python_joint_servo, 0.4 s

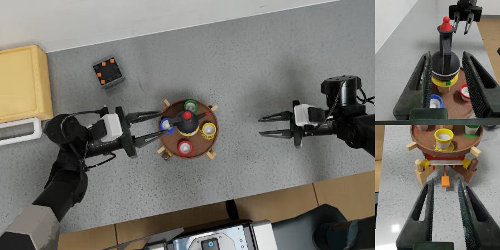R joints -1 98 -52 11 68 -61, 305 -184 190, 18 92 -34, 98 -19 -1, 25. L joints -19 105 -55 -44 -65 11, 343 60 274, 9 -99 -5, -100 -9 0, 32. Camera 199 27 902, 20 -4 -98, -20 -98 0
right.servo_j([-0.025, 1.703, -0.901, 0.194, 1.190, -1.067])
right.gripper.move(0.025)
left.servo_j([-0.335, 1.835, -0.964, -0.775, -1.130, 0.193])
left.gripper.move(0.032)

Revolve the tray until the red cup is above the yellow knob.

right.gripper.move(0.026)
left.servo_j([-0.293, 1.812, -0.949, -0.756, -1.171, 0.202])
left.gripper.move(0.033)
